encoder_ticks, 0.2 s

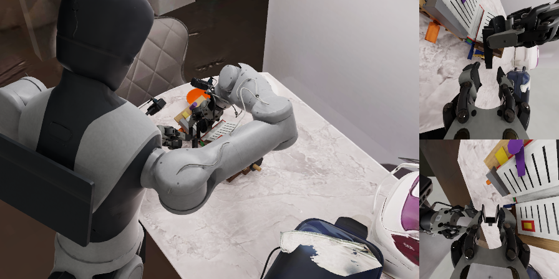R joints 14 -66 -25 -75 39 -8 60, 426 -15 188, -21 51 -83, 63 -58 -51, 36. L joints 96 -82 -61 -127 43 35 -40, 356 -11 184, 64 -57 -52, 2 -66 75, 33. Camera -613 -669 1398, 60 35 -72, 50 -87 0
2208,1302,1765,1195,2496,1952,2727,36,3139,1120,1359,599,2533,2443,1589,33

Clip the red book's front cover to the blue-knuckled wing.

2208,1302,1765,1195,2496,1952,2726,0,3147,1115,1366,608,2532,2430,1607,33
